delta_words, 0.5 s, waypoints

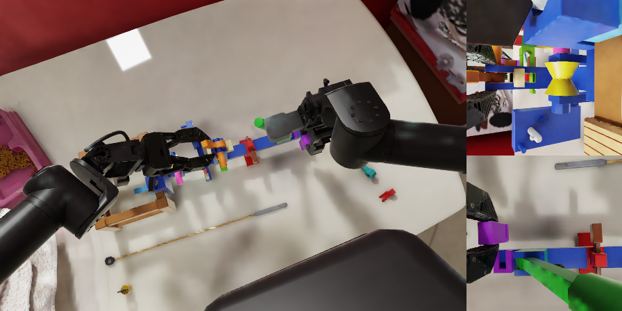R 189 844 248, 2 100 -2, -30 3 95, 27. L -52 772 214, 82 51 26, -31 0 95, 34. Camera 942, 0 97 24, 100 0 0

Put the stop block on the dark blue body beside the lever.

R left 1 down 1 away 6 tipaway 0 close 27 L right 0 close 34
